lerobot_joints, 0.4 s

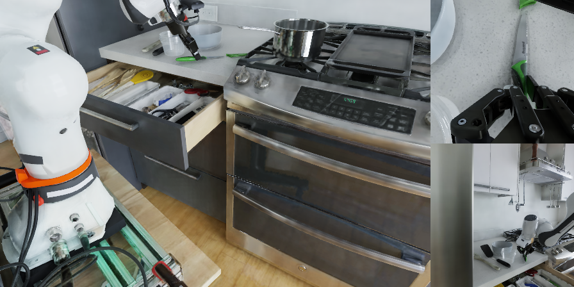R joints 12 22 20 -113 -49 140 -92, 602 296 19, 42 -15 -90, -34 -94 0, 17. Camera -61 -520 369, 55 59 -59, 73 -69 -2
{"j1.pos": 12.3, "j2.pos": 22.0, "j3.pos": 20.1, "j4.pos": -112.6, "j5.pos": -49.2, "j6.pos": 140.5, "j7.pos": -92.2, "grip.pos": 19}

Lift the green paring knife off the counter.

{"j1.pos": 11.8, "j2.pos": 21.2, "j3.pos": 20.6, "j4.pos": -113.4, "j5.pos": -49.2, "j6.pos": 140.5, "j7.pos": -92.1, "grip.pos": 0}
